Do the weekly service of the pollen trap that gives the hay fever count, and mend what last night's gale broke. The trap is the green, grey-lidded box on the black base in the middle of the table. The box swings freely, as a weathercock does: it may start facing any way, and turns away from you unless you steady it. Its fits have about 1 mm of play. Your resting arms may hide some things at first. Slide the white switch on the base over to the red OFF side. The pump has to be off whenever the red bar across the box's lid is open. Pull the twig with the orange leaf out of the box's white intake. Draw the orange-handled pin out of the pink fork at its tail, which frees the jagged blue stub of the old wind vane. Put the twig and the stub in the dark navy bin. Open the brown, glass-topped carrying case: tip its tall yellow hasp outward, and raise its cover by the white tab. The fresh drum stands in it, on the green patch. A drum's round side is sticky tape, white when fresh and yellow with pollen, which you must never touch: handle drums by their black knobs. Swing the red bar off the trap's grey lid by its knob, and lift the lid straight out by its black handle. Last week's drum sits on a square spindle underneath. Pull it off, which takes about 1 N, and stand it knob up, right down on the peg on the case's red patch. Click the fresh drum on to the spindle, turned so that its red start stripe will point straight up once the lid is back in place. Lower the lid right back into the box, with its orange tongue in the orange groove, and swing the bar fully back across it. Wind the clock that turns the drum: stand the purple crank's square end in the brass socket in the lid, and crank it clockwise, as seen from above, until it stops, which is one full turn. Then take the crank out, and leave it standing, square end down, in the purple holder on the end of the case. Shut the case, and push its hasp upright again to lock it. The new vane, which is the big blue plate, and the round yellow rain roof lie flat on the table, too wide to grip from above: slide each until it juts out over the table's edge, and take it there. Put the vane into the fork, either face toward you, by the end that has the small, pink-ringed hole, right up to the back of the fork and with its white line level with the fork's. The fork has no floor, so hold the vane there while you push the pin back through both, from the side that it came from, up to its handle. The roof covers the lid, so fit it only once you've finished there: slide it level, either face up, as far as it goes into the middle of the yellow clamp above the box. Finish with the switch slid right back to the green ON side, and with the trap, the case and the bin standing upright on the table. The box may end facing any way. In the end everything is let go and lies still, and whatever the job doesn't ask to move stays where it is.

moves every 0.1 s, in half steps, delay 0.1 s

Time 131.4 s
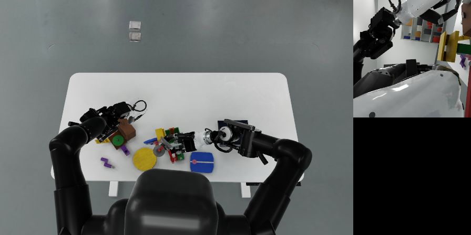C568 R483751328401489512491599511015e582689294 L448775359492598479566520572000e417677299

L491520515500492502500
L493520515500492502500
L491520517500492502500
L493520515500494502500
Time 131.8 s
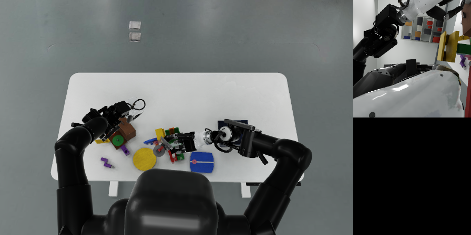C568 R483751328401489512491599511015e582689294 L445779362491597479561522576000e419682300

L493520513500494500500
L495518512500494500500
L497512510
L501510510500496500500
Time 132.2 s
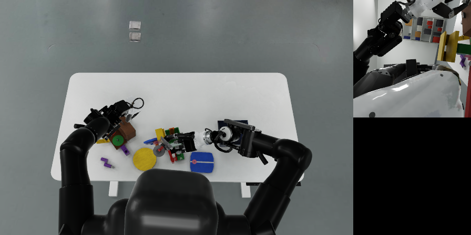C568 R483751328401489512491599511015e582689294 L442783365490597479557523579000e420686300

L499510510500496502500
L499512510500496502500
L499510510
L501508510500496500500
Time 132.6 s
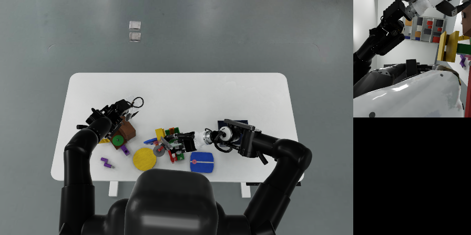C568 R483751328401489512491599511015e582689294 L441785367489597478555524580000e422690300

L501508508
L503508508500496500500e498520498
L500506506
L496508504
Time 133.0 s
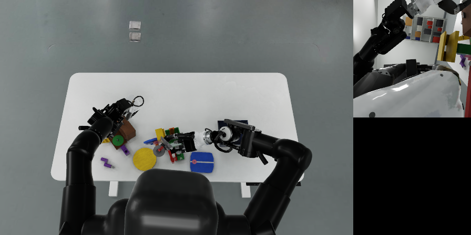C568 R483751328401489512491599511015e582689294 L440786368488597478553525581000e423693300

L500506506500498500500
L502504506
L504504506
L502504506500498500500
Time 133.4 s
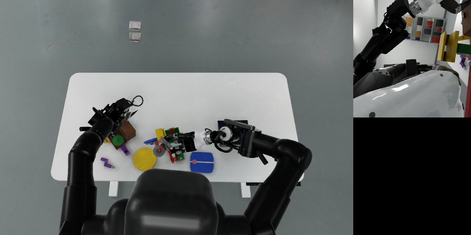C568 R483751328401489512491599511015e582689294 L439788369488597477551526582000e423696300

L502504504
L502502504
L502502506500498500500
L502504506
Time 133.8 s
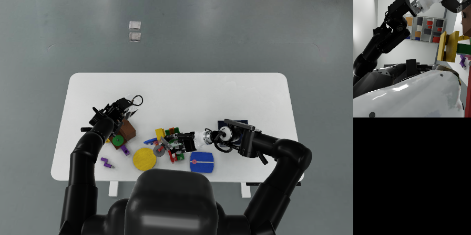C568 R483751328401489512491599511015e582689294 L438788370488596477550526582000e424698299

L504504504
L502504504502498500500
L500502506
L502504504
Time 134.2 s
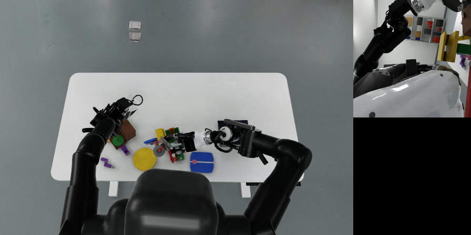C568 R483751328401489512491599511015e582689294 L438789371487596477549526583000e425699299

L504502504
L504500502
L504500502
L504500502
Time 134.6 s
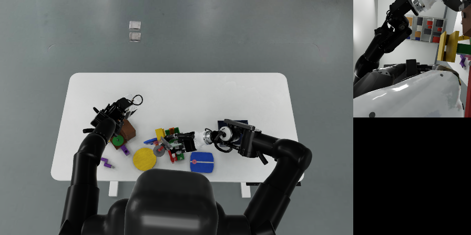C568 R483751328401489512491599511015e582689294 L438790371487597477549526583000e426700299

L504498502
L504498502
L504498502
L504498502
L504498502
L504496504
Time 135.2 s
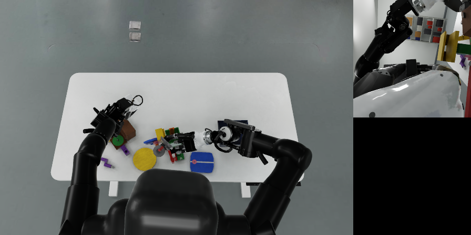C568 R483751328401489512491599511015e582689294 L438790371487596477549527583000e426700299

L502496504
L502496504
L504496504
L504494506
L504494506
L504506500
L503518494
L503524490498502498500
